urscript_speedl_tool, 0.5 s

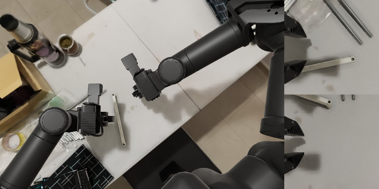R 5 771 152, -7 99 11, 85 0 53, 36. L -167 788 23, 0 100 3, 100 0 1, 50. Camera 872, 0 99 17, 100 0 0

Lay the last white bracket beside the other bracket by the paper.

speedl(in_tool([0.025, 0.084, -0.011, 0.02, 0.06, -0.13]), a=5) # right
rq_move(169) # right
speedl(in_tool([-0.014, 0.064, -0.003, 0.02, -0.02, -0.27]), a=5) # left
rq_move(137) # left
